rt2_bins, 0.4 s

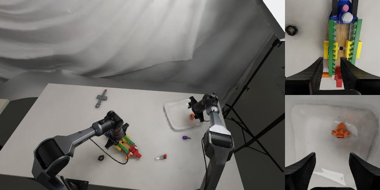R 497 -335 100, 29 11 -95, -87 -39 -31, 59. L 255 104 110, 2 3 -100, 85 -52 0, 31. Camera -70 -37 919, 64 3 -77, 9 -100 3

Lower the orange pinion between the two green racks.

0 131 117 118 133 133 119 101 128 128 128 128 128 128 177
